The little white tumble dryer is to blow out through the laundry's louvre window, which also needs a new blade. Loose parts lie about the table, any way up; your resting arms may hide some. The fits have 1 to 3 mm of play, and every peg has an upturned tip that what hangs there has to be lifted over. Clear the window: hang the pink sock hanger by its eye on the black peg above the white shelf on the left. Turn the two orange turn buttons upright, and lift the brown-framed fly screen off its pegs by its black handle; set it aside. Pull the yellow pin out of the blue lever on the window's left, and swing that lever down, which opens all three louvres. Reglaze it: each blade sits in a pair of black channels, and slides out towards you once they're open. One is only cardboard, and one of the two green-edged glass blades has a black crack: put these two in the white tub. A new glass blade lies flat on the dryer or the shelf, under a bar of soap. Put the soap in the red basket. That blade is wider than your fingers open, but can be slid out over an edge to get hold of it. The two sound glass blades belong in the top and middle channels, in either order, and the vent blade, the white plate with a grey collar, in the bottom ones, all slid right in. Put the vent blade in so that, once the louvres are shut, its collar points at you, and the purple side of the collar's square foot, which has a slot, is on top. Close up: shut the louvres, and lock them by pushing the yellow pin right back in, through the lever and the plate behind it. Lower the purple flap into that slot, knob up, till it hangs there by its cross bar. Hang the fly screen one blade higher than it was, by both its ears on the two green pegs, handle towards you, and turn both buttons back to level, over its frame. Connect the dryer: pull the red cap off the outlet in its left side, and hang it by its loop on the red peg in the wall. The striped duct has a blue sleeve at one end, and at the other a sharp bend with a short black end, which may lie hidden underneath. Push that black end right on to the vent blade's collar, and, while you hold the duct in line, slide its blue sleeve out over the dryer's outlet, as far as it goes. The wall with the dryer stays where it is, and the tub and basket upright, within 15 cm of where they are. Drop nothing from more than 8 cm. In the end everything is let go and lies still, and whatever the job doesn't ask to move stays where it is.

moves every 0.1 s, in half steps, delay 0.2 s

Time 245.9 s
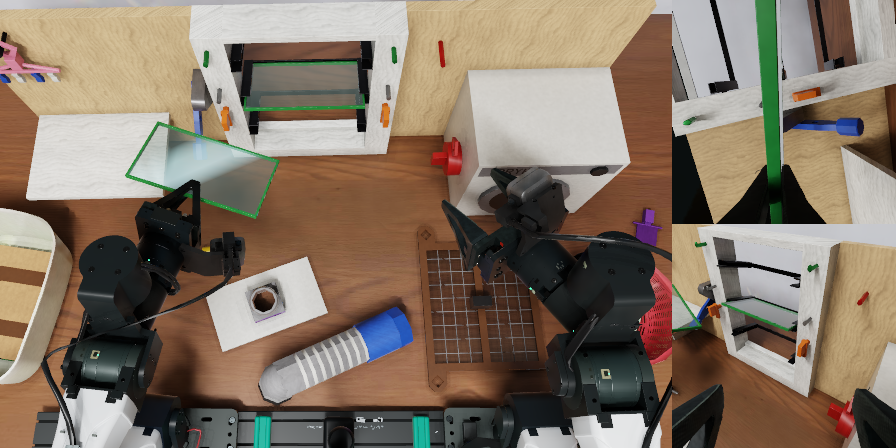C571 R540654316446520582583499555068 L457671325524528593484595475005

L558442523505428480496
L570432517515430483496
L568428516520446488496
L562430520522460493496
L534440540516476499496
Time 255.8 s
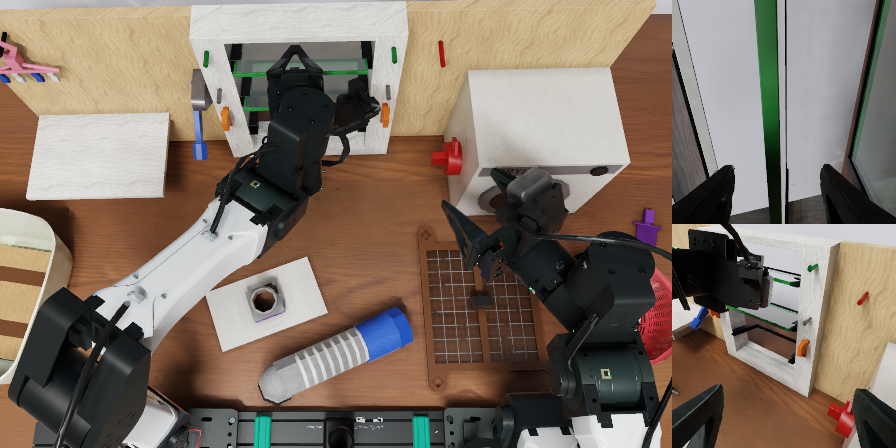C571 R540654316446520582583499555068 L488662364496525597502597475047

hold
hold
hold
hold
hold
hold
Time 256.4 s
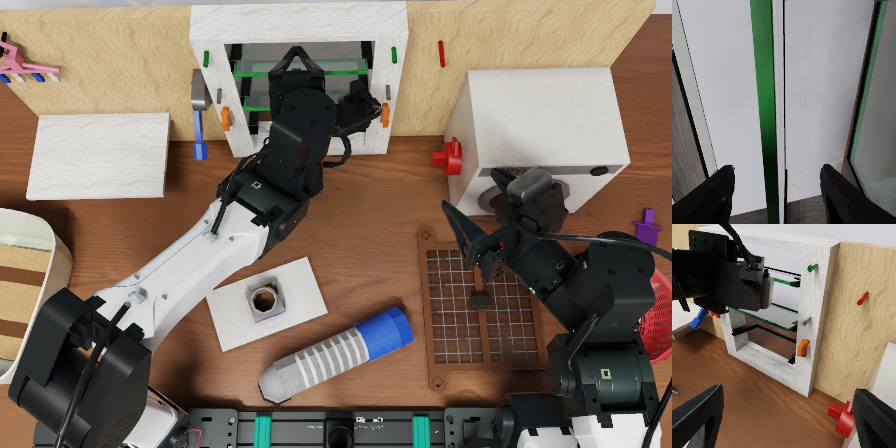C571 R540654316446520582583499555068 L488662364496525597501597475047

hold
hold
hold
hold
hold
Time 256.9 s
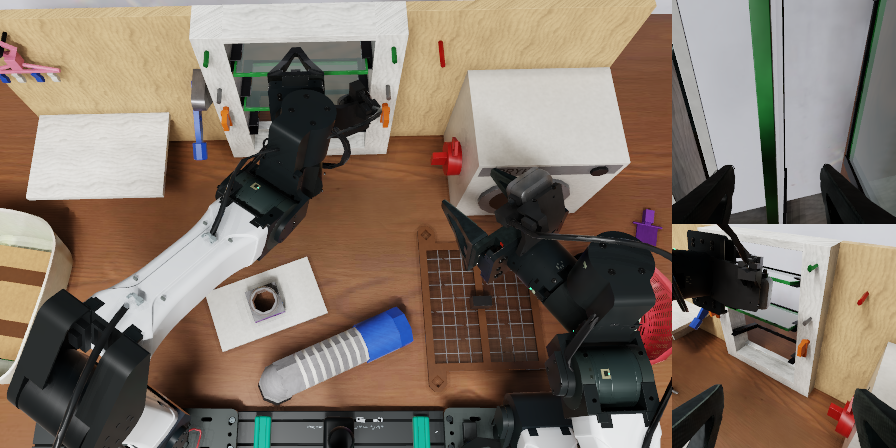C571 R540654316446520582583499555068 L488662364496525597501597475047

L501496489
L501494476
L501488462
L500484455
L498482450
L498484447
L497488458
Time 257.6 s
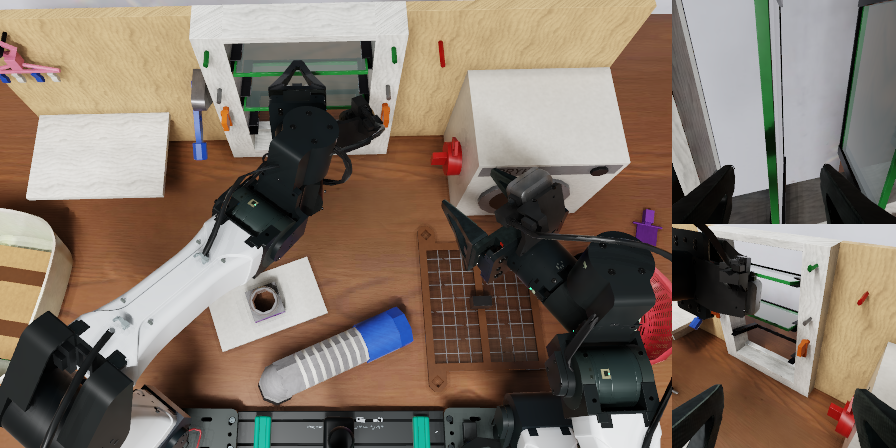C571 R540654316446520582583499555068 L489660357498526597500597474047

L495492470
L496498487
L496502496
L497504501
L499504502
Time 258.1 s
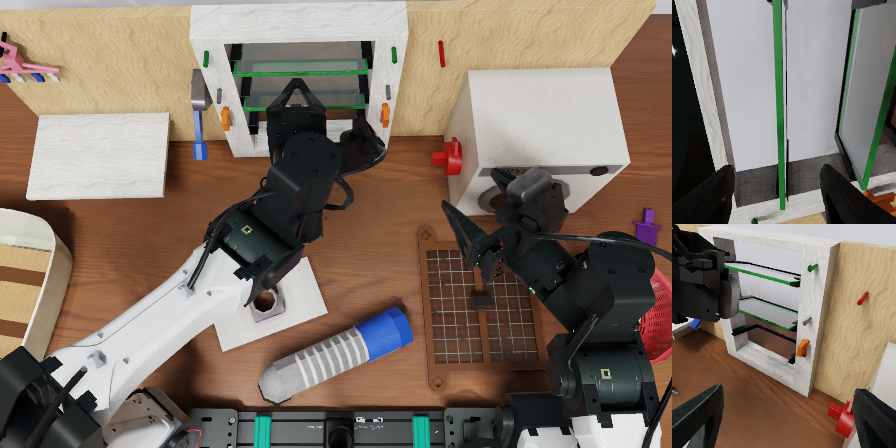C571 R540654316446520582583499555068 L489657349497525597501597475047

L499504502
L499504502
L499504502
L499504502
hold
L501504503
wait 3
L498508495492500489540
L496514489488500480540
L494524472475496452522
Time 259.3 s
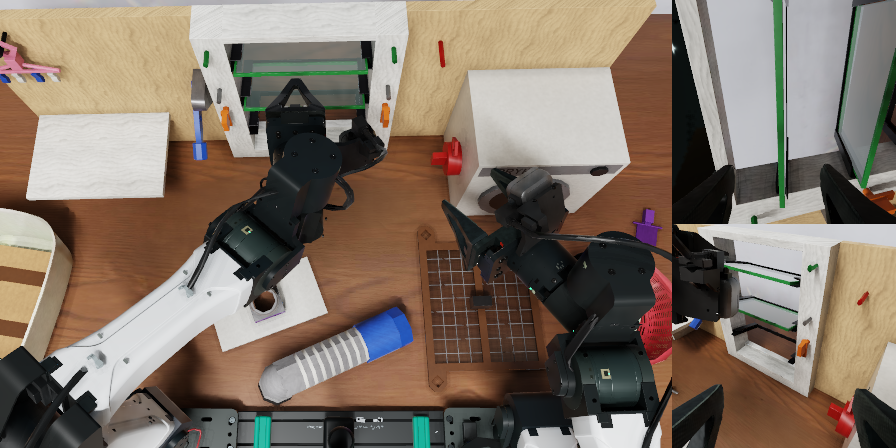C571 R540654316446520582583499555068 L489658349496526597501597474058

L492526458467492427505
L493530447459480403500
L498534443452468391500
L496544442449452389500
L500542442446440390500
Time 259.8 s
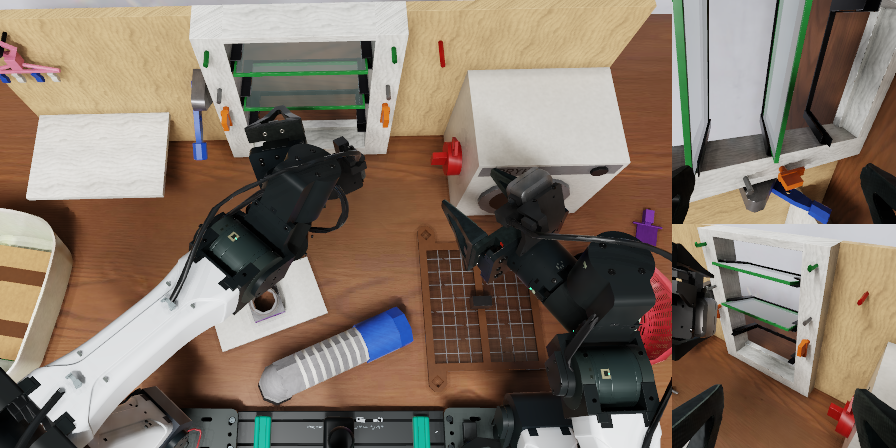C571 R540654316446520582583499555068 L485672339499552585526583450090

L500540437446428399500
L499540435444420407500
L500540433444410416500
L499540430443404426500
L497542427443398440500
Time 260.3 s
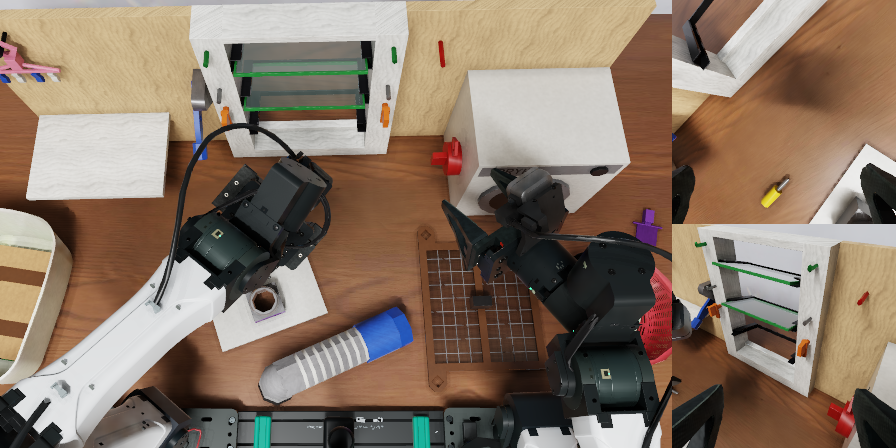C571 R540654316446520582583499555068 L480688322501583556580533450090

L496546424441396452500
L496546428444400465500
L496544433447408476500
L497548445459424484500
L497554453465440489500
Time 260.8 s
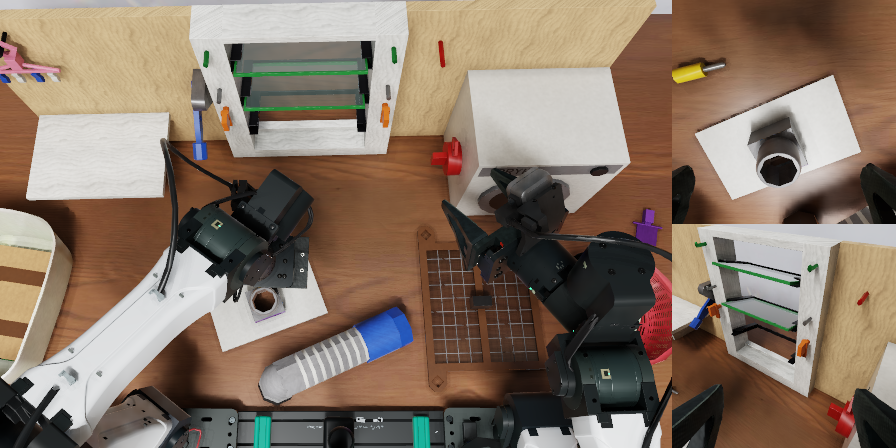C571 R540654316446520582583499555068 L475699304499598519600500503090

L497550467476460494500
L500542482484476496500
L503524495491486495500
L502514496493492496500
L503510499495496497500
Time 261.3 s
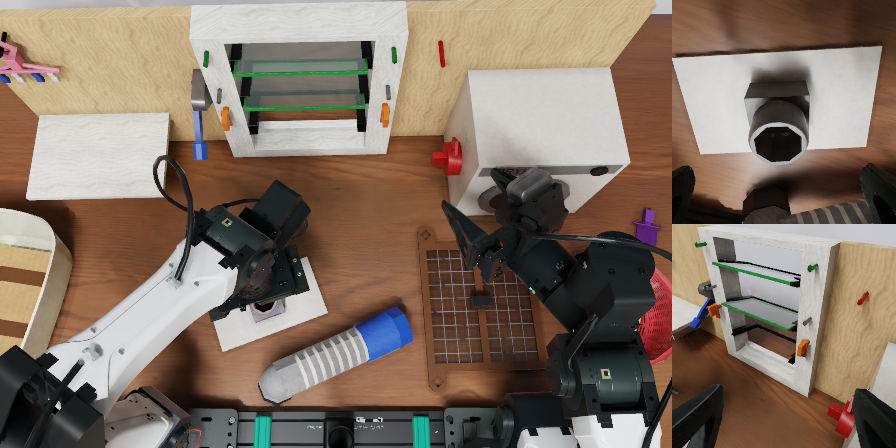C571 R540654316446520582583499555068 L474707297499600503595500532090

L502508501
L500508500
L500506500
hold
hold
